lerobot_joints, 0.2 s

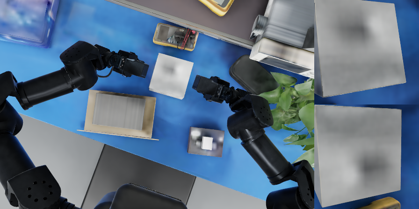R joints -44 -39 64 -101 -8 40 48, 465 -67 141, 13 52 -84, 99 -2 14, 14. L joints -43 55 -65 -104 12 28 -49, 450 159 140, 14 -52 -84, -99 1 -17, 15. Camera 278 38 1279, 6 2 -100, 33 -94 0
{"right_j1.pos": -44.3, "right_j2.pos": -39.4, "right_j3.pos": 63.9, "right_j4.pos": -101.3, "right_j5.pos": -8.3, "right_j6.pos": 39.9, "right_j7.pos": 48.2, "right_grip.pos": 13, "left_j1.pos": -43.3, "left_j2.pos": 54.8, "left_j3.pos": -64.6, "left_j4.pos": -104.0, "left_j5.pos": 11.9, "left_j6.pos": 27.8, "left_j7.pos": -49.1, "left_grip.pos": 14}

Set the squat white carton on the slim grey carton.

{"right_j1.pos": -48.0, "right_j2.pos": -36.3, "right_j3.pos": 66.8, "right_j4.pos": -95.7, "right_j5.pos": -6.4, "right_j6.pos": 36.1, "right_j7.pos": 51.8, "right_grip.pos": 13, "left_j1.pos": -44.7, "left_j2.pos": 51.1, "left_j3.pos": -64.3, "left_j4.pos": -102.6, "left_j5.pos": 12.5, "left_j6.pos": 34.5, "left_j7.pos": -48.9, "left_grip.pos": 13}
